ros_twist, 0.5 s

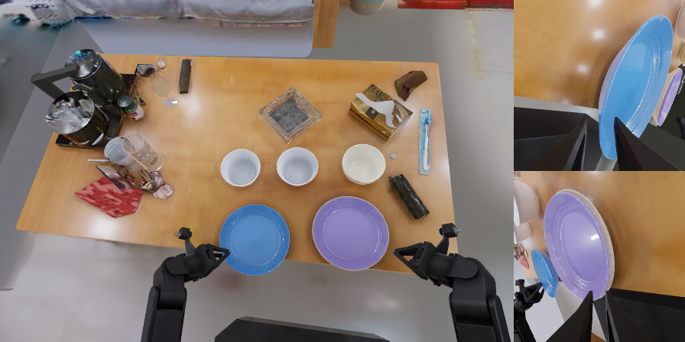R 522 -199 82, 30 62 -73, -30 -66 -69, 12. L 478 261 30, 40 -58 -70, 40 -58 71, 27. Base. Camera 385 52 932, 36 15 -92, 12 -99 -11

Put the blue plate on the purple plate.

right_twist: {linear: {x: 0.115, y: -0.013, z: 0.088}, angular: {x: -0.46, y: -0.17, z: 0.03}}
right_gripper: {position: 0.058}
left_twist: {linear: {x: 0.001, y: -0.001, z: -0.001}, angular: {x: 0.00, y: 0.00, z: 0.00}}
left_gripper: {position: 0.000}
cmd_vel: {linear: {x: 0.000, y: 0.000}, angular: {z: -0.006}}
